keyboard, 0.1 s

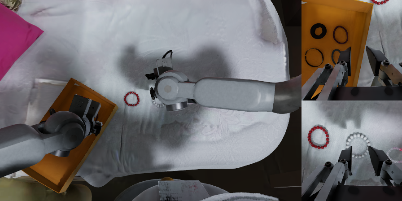R 37 1004 353, -7 96 29, 98 1 20, 30. L -188 973 234, 8 95 30, 94 2 -34, 30. Camera 1099, 0 95 31, 100 0 0

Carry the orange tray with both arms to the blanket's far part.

R> a22 r8 s4 i2 q5 j1 z9 L> a18 f4 s17 q6 z7
